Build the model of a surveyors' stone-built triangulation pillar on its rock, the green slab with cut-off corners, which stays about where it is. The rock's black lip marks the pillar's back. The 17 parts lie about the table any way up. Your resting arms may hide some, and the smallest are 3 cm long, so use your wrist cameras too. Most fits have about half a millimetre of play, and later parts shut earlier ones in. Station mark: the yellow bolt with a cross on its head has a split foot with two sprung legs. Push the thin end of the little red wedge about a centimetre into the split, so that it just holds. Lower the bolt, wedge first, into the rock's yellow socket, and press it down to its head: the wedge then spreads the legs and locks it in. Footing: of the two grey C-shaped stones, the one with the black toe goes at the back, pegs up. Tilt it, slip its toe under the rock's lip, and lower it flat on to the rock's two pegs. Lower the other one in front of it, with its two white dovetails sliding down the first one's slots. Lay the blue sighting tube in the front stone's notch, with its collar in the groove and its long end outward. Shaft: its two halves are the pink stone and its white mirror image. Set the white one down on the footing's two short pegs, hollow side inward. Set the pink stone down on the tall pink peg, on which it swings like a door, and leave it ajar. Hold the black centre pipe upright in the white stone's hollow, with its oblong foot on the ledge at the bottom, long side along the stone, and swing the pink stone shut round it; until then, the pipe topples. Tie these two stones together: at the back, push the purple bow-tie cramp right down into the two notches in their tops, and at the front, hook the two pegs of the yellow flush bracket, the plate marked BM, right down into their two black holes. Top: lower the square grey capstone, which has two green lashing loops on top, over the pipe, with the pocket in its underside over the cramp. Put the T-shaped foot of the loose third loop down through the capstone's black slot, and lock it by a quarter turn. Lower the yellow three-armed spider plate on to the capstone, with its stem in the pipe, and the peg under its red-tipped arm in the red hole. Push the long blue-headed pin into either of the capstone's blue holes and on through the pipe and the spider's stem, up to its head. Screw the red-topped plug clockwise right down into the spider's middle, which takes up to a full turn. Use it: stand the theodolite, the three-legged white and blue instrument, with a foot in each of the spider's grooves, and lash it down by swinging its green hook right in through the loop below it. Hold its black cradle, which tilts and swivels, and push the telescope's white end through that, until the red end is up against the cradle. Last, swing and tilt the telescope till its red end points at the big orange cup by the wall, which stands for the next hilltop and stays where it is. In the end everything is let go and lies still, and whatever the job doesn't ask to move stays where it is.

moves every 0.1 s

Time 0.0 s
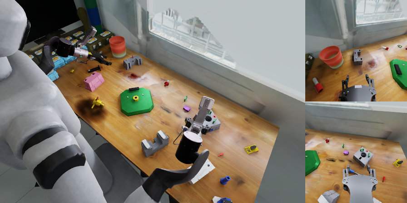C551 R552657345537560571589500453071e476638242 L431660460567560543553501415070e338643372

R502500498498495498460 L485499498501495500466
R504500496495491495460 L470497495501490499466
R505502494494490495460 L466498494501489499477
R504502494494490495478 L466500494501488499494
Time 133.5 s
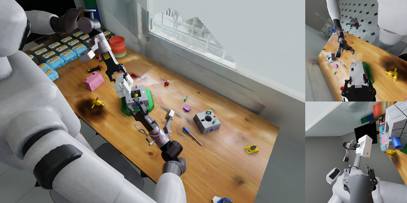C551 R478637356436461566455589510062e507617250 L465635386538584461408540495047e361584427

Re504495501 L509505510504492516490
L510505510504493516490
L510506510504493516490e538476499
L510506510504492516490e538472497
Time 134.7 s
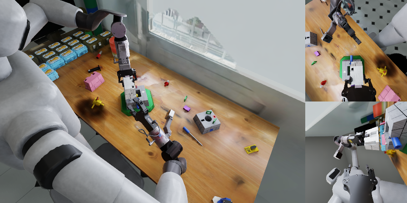C551 R478637356436461566455589509062e508616250 L470647393506596474403500477047e389571425

L501508501e505488497
L500508500e506484496
L500506504
L500505502
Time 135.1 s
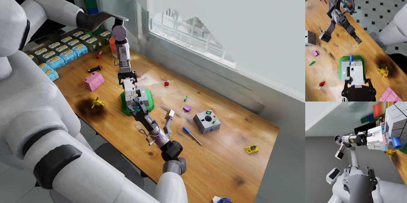C551 R478637356436461566455589509062e508616250 L470650393506596474403500477047e390567424

L500503501
Re503496501 Le503495498
Re503496501 Le503495498
hold
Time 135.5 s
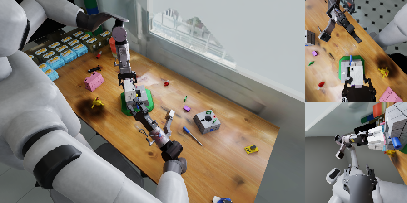C551 R478637356436461566455589510062e509615251 L470651393506596474403500477047e390567423

hold
hold
L502501500502500500490
L502504500504500500490
L501505499
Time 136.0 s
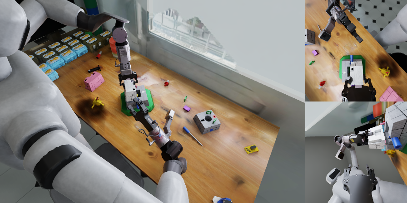C551 R478637356436461566455589509062e509615251 L471651393506597477403501477047e391566423

L499505499e504492497
L500505500e503492497
L499504501
L500504500
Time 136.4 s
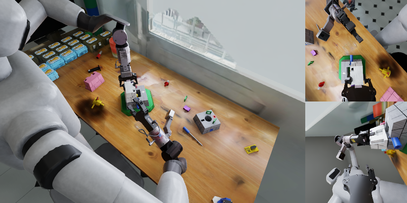C551 R478637356436461566455589509062e509615251 L471653393506597477403501477047e392564422

L500505500
L500505500
L500504501e503494498
L500503501e503492497
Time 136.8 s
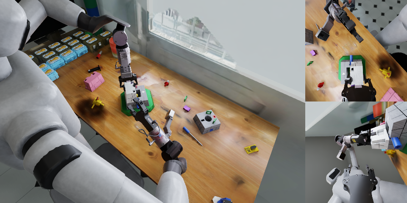C551 R478637356436461566455589509062e509615251 L471654393506597477403501477047e393564422

L500503501
L500500500
hold
hold
hold
